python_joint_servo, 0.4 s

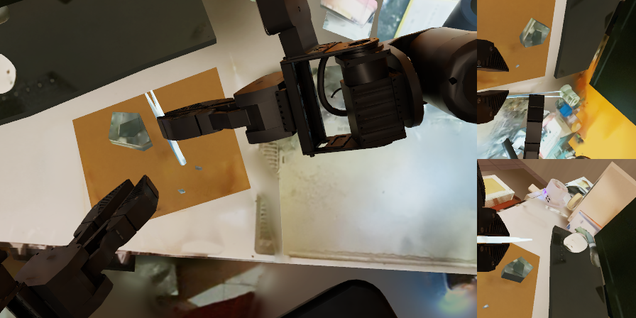R joints -38 -61 56 -130 -116 17 -31, 420 -14 149, 44 69 -57, 32 -72 -62, 9. L joints -51 81 -86 -141 104 -2 19, 364 59 140, 51 -69 -51, -35 -71 61, 25. Camera 174 23 750, 27 -14 -95, -46 -89 0
right.servo_j([-0.661, -1.068, 0.969, -2.267, -2.026, 0.295, -0.537])
right.gripper.move(0.009)
left.servo_j([-0.890, 1.407, -1.499, -2.469, 1.815, -0.027, 0.326])
left.gripper.move(0.025)

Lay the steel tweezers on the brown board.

right.servo_j([-0.655, -1.007, 0.991, -2.223, -1.996, 0.283, -0.544])
right.gripper.move(0.002)
left.servo_j([-0.877, 1.339, -1.510, -2.430, 1.798, -0.054, 0.349])
